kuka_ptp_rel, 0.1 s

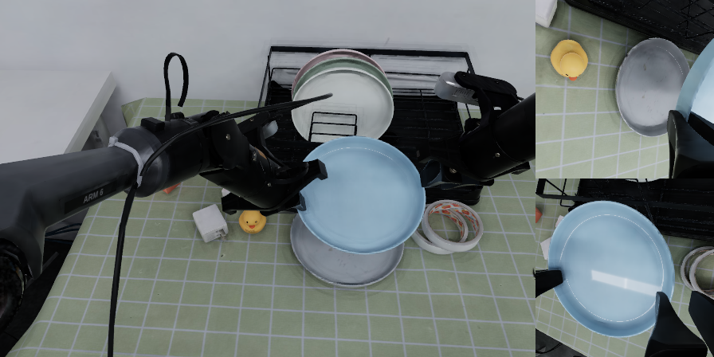R joints 10 99 -70 21 44 -6, 393 -177 183, 34 33 -88, 10 -94 -32, 25. L joints -27 112 -78 -29 32 -16, 394 8 139, 29 -47 -83, -1 -87 49, 5. Camera 21 35 615, 66 2 -75, -1 -100 -4

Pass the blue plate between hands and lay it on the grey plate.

R: PTP_REL {A1 -0.44, A2 -0.72, A3 3.15, A4 -5.15, A5 -3.83, A6 4.01}
R: GRIP(30.5)
L: PTP_REL {A1 0.85, A2 3.92, A3 -2.57, A4 -1.21, A5 2.25, A6 0.55}
L: GRIP(0.0)
